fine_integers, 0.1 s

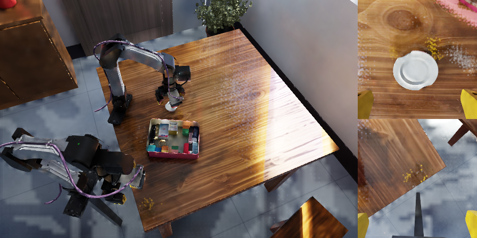R 255 -215 262, 34 2 -94, 6 -100 0, 93. L 262 304 79, 3 -6 -100, -79 -62 1, 86. Camera 495 -430 1084, -14 53 -84, 97 24 -1
25545,-21476,26227,-30826,-933,-5395,9269,26210,30387,7935,27893,-13537,901,8617

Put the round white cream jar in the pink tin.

25539,-21476,26231,-30830,-936,-5395,9295,26198,30847,7822,28036,-13520,740,8643
